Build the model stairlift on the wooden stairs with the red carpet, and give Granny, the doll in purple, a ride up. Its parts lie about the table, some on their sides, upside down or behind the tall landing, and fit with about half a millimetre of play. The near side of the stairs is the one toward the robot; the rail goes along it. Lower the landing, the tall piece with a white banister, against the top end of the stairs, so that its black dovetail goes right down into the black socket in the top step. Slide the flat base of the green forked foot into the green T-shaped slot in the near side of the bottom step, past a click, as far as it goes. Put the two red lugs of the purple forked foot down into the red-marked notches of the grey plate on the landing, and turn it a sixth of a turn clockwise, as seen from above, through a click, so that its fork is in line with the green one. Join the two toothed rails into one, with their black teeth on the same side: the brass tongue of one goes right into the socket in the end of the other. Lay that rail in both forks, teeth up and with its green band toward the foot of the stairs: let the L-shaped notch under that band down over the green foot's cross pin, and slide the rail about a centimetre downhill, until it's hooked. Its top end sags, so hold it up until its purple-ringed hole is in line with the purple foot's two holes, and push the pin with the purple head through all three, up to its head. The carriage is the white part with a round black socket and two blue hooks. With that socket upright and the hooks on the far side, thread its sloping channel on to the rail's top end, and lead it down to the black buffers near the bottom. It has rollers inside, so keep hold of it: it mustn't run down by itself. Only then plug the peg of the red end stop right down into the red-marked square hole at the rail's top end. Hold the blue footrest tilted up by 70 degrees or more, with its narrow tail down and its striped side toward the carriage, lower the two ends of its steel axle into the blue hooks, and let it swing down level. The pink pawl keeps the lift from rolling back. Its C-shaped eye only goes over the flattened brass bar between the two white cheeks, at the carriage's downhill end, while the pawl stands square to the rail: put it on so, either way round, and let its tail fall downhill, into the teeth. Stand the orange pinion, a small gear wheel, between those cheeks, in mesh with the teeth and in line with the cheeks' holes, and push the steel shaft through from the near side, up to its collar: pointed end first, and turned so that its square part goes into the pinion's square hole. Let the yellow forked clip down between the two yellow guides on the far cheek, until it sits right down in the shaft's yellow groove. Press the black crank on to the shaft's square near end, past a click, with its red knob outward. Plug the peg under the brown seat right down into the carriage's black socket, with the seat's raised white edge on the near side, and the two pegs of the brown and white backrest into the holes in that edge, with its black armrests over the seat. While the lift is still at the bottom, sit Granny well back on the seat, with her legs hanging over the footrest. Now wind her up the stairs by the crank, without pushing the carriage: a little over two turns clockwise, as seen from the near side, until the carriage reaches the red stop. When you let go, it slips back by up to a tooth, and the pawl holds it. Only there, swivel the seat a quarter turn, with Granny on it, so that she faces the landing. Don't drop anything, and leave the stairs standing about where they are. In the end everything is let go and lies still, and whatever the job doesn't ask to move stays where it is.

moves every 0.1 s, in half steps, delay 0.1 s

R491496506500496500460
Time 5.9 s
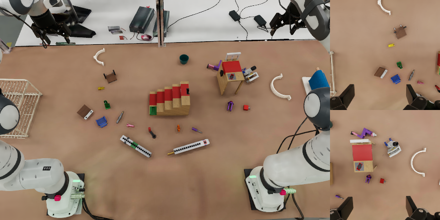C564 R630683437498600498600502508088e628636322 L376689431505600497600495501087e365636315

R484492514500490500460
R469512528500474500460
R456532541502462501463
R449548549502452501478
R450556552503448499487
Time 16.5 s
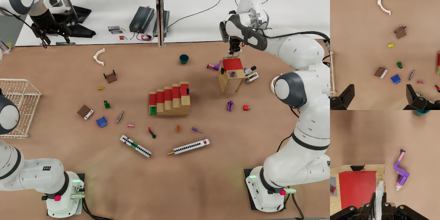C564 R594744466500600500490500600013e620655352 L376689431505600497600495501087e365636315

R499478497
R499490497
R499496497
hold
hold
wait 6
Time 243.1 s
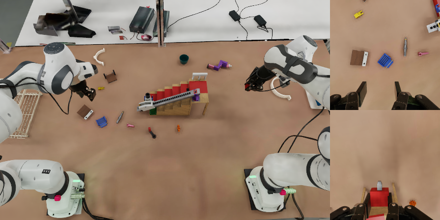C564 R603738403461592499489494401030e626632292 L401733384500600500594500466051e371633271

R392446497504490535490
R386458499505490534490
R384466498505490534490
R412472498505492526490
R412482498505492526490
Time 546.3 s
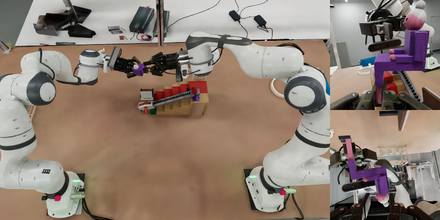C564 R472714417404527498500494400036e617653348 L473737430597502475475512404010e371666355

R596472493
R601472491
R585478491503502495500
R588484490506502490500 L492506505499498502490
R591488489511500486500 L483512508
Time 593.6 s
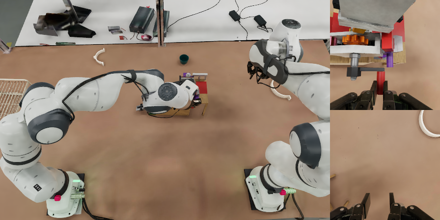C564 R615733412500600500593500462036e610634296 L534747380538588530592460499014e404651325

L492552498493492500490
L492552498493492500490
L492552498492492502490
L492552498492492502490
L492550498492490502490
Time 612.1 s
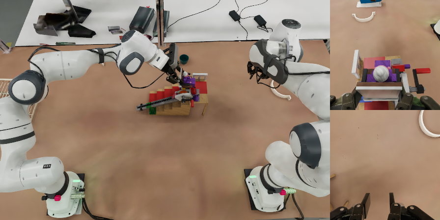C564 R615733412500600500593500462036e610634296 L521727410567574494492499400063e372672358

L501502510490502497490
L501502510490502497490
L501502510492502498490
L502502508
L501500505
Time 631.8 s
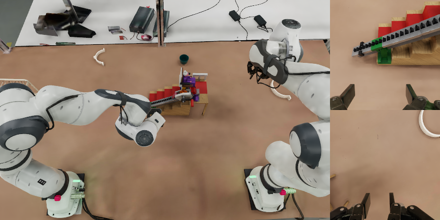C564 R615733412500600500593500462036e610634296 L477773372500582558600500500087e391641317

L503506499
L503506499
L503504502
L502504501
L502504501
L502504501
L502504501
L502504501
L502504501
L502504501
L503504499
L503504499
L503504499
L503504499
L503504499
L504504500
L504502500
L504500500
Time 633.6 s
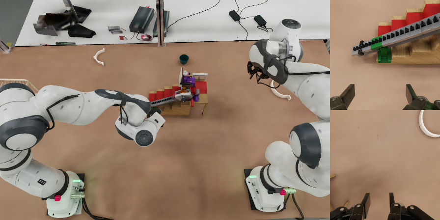C564 R615733412500600500593500462036e610634296 L477774371501582557600499500087e392641318

L505498503
L505498503
L503498502
hold
hold
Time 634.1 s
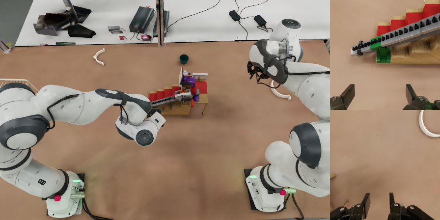C564 R615733412500600500593500462036e610634296 L478774372501582557600499500087e392641318

done
